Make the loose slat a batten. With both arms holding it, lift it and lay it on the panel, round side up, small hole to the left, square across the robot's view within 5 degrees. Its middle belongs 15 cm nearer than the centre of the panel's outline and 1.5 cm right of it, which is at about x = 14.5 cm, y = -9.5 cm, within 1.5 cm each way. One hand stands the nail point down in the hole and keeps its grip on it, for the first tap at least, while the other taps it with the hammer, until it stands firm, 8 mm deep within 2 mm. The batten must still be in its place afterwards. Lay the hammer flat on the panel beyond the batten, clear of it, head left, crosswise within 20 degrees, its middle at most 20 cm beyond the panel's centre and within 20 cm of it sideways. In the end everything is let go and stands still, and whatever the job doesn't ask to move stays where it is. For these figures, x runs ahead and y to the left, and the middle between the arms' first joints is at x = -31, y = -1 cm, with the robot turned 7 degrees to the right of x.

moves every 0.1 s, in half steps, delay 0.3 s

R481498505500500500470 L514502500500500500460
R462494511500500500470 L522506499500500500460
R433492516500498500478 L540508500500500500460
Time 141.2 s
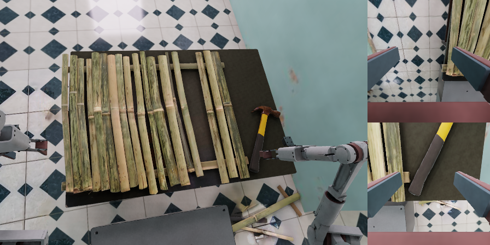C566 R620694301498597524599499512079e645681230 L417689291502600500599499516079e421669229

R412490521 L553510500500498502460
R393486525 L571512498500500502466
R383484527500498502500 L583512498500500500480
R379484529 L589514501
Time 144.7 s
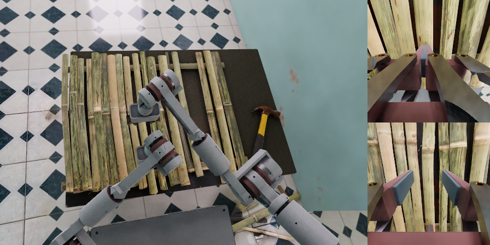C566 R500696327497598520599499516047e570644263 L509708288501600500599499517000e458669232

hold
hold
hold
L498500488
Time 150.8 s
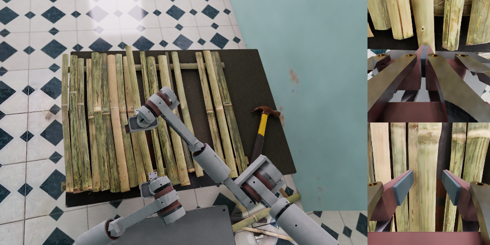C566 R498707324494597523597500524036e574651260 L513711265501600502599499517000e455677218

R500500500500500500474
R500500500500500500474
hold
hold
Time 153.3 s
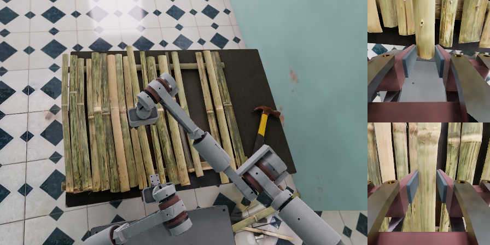C566 R498702325496599516597500523028e573644266 L514705264499600507597500522029e459677217

hold
R505494507498508500490 L489494504498508500490
R512490516498518500490 L478486509498518500490
R521486523500528500490 L463482515500526500490
R526484526498534500490 L453480517500534500490
R529490522498536500490 L451488519500538502490
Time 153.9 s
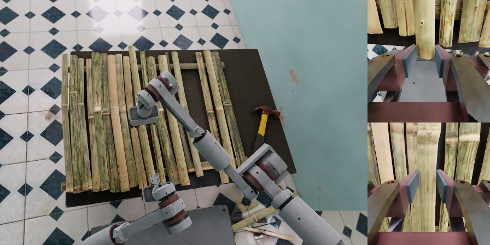C566 R500702326497599515598500518028e572643266 L512704265499600506599500517029e457677219

R530496518500538500490 L448496521500536502490e455496516
R531500511500538500490 L446498520498538500490e454498507
R530502504498538500490 L449500519498536500490
R528504500500538502490 L448502521500536502490
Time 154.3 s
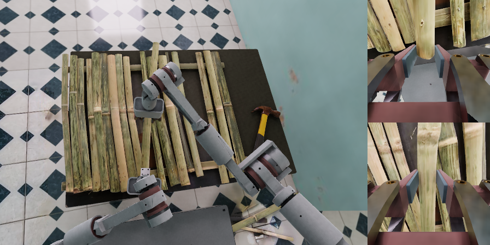C566 R506699331502599515600500490028e573641268 L501701269500600506599501490029e447675224

R527504496500536502490 L446502520500536502490
R524504487498538502490 L446500520500538500490e453494503
R523504483498538500490 L446500520500538500490e458496498
R520504477500536500490 L449502519500536502490
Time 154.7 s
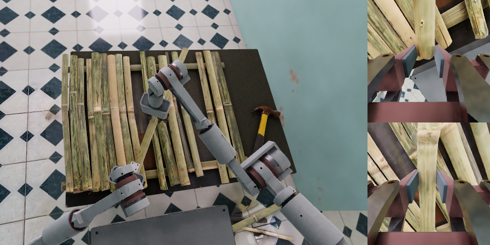C566 R513700331506599513593500462028e574642268 L490701273501600504592501462029e436674226

R516504472500538502490e511518494 L447502518500538502490
R511504467500538502490e509516493 L446500520500538500490
R511504467500536500490 L446500520500536500490e449484503
R504504460498536500490 L445500518500536502490e453484503
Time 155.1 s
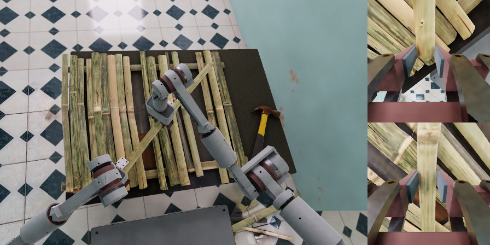C566 R517701326509599510578500437028e575646265 L479702277502600503577501437029e425671228

R500504456498536500490 L447502518500536502490
R495504451500538502490 L446502520500538502490
R490504446500538502490 L447500518498540502490
R484508445500536502490e497514481 L447504518498538502490
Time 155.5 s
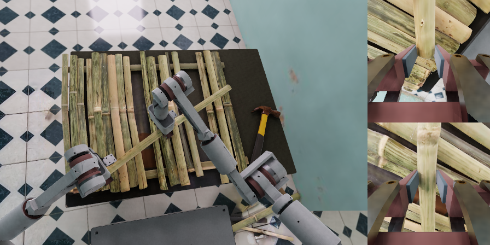C566 R518701317511599507557499418028e575650262 L468702281502600503557501418029e412667229

R480512444500536500490e496510485 L447510518500536500490
R489524468500522498490 L466524511500522500490
R492536485500508500490 L485538504500510500490
R499530494 L494532499
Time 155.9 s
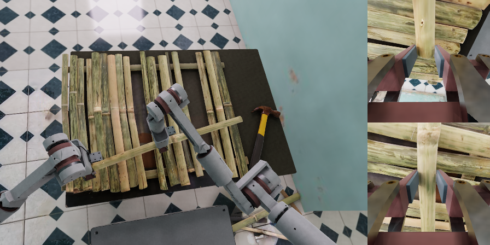C566 R516702306512599504531500405028e573653256 L457703285502600501531500405029e401662229

R500520498e514502512 L496522497
R500510498e512498516 L500510500
R504502503
hold
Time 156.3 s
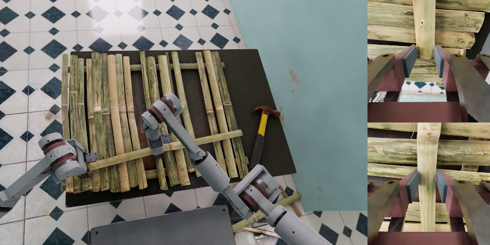C566 R514709303512599503526500404028e573655254 L455709286502600501526500404029e397661227

hold
R500500500500500500523 L500500500500500500514
R500500500500500500523 L500500500500500500513
R500500500500500500520 L500500500500500500511
R500500500500500500505
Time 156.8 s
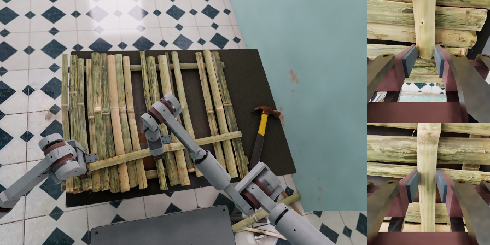C566 R514709303512599503527500404029e575655256 L455709286502600501526500404029e397661227

hold
hold
hold
hold
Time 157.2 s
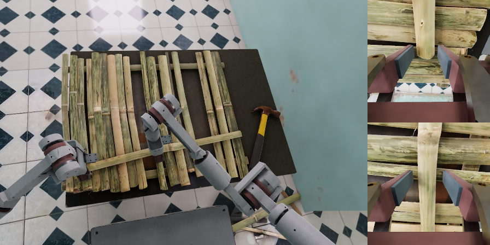C566 R514709303512599503527500404049e575654256 L455709286502600501526500403040e397661227

hold
R502480502 L500496500
R504460503 L500492500
R517438507500498500500 L500488500
R529422510500494500500 L500486500
R567444526502484498500e554500544 L500482502
R604472537505474497500e588520545 L500478502
R621490546505472497500 L503476496
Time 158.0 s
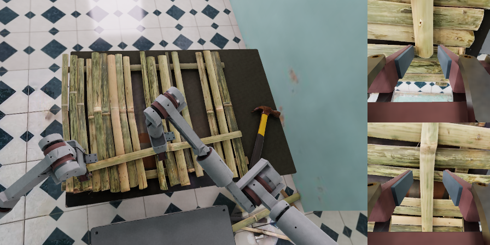C566 R518696304513599503530499404049e578653260 L455708285502600500526500403040e397661227

R619498544504472499500 L501476490
R621502542505472497500 L503482480498502502500
R621502540503472496500 L502488472496504501500
R621500540503474496500 L503496466496502501500
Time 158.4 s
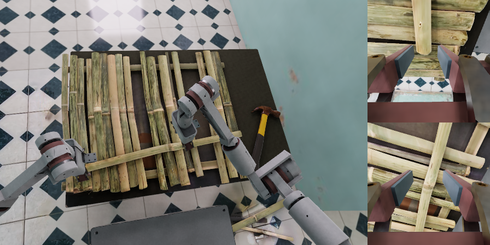C566 R541692313512599509550501413049e595656268 L455703284502600500526500403040e398660229

R623500540503474496500e599516502 L504502462493502503500
R621500540503472496500e598514494 L506502462493504503500
R620502540505472497500 L504502462496502501500
R621502540505472497500 L504504462496502501500
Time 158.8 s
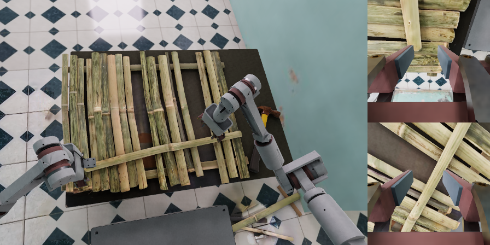C566 R567692321513598513569501428049e618659271 L455701277500600497524497403040e398661228

R624500538503474496500 L505504466496502501500
R624500538503474496500 L506508473496502501500
R624500538503472496500 L506510475
R621510540503476496500 L505514481
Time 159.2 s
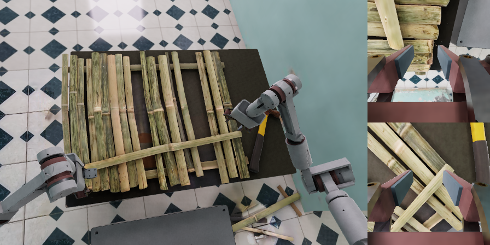C566 R592692330511598518584501445049e641660269 L457701270499600494523494403040e399663226

R619518542503480496500e580494465 L504516484
R600534537500488498500e556502466 L506516489
R580548534500496500500 L505514493e516516486
R555544522 L503512494e518516486
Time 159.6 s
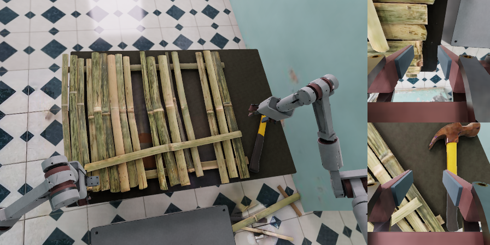C566 R617694339509597523593500464049e660658265 L458704265499600492522492403040e400665224

R538534514 L505510493
R519518509 L503504496
R504504501
hold
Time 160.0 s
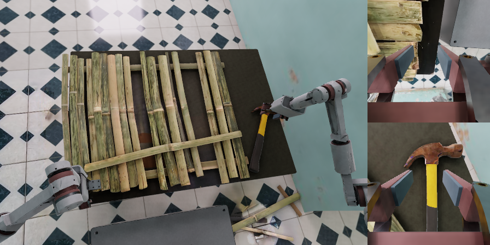C566 R630702345508597523594500466049e668658260 L459707263498600492522492403040e401667221

hold
L500500500498502500460
L500500500498502500460
L498500502500500500473
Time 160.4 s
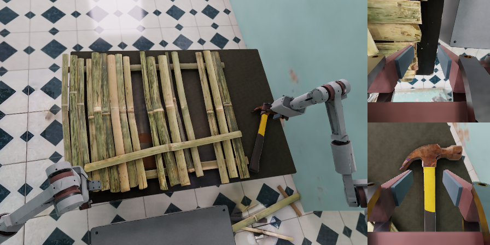C566 R631703345509597523594500466049e668658259 L459707263498600492522492403040e401667221

L500500500500500500492
hold
hold
hold
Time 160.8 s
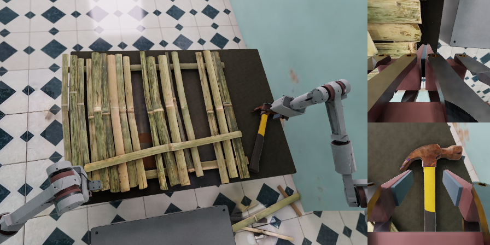C566 R631703345509597523594500466049e668658259 L459707263498600491522492403000e401667221

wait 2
L500502500502496500500
L498504502502492500500
L498514502504486501500
L498524502506482501500
L498530498506490501500
L498536498506496499500e501518464
